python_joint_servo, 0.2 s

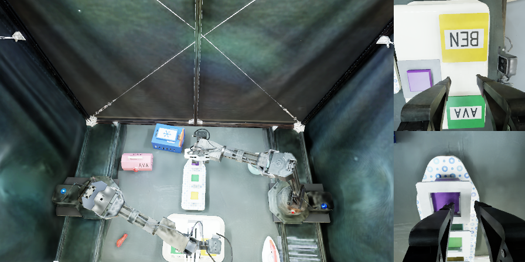R joints -22 26 -9 -2 72 70, 172 -28 86, 3 -1 -100, -2 -100 1, 24. L joints -24 27 -21 5 71 -26, -205 -14 150, -1 -24 -97, -100 2 1, 34. Camera -220 6 1255, 43 -1 -90, 2 -100 2
right.servo_j([-0.384, 0.458, -0.164, -0.026, 1.259, 1.229])
right.gripper.move(0.024)
left.servo_j([-0.425, 0.465, -0.365, 0.095, 1.238, -0.446])
left.gripper.move(0.034)

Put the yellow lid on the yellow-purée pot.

right.servo_j([-0.383, 0.453, -0.165, -0.025, 1.266, 1.230])
right.gripper.move(0.025)
